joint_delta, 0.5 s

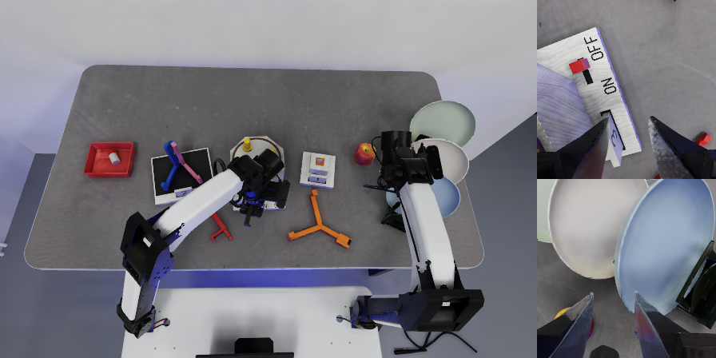R joints 0 85 80 -55 36 78, 351 -407 211, 35 -59 -73, -93 -14 -34, 30. L joints -45 118 104 -68 1 60, 299 -8 101, 5 -11 -99, -96 27 -8, 31. Camera -1 -6 942, 41 -4 -91, -2 -100 3

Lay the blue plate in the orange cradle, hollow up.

R498500499497506500501 L656387305522488993501
